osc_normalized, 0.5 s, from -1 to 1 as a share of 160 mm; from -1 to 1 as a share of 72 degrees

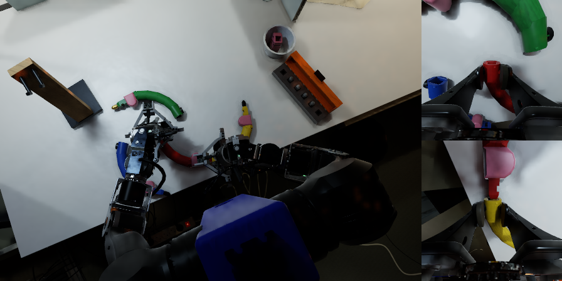R 162 -41 23, 8 26 -96, 96 -28 0, 30. L 319 91 21, 26 -8 -96, -29 -96 0, 30. Camera 93 12 919, 14 -6 -99, -41 -91 0

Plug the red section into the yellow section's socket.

[0.048, 0.151, -0.004, 0.000, 0.000, 0.000, 1.00, 0.002, -0.002, 0.001, -0.001, -0.002, -0.002, 1.00]
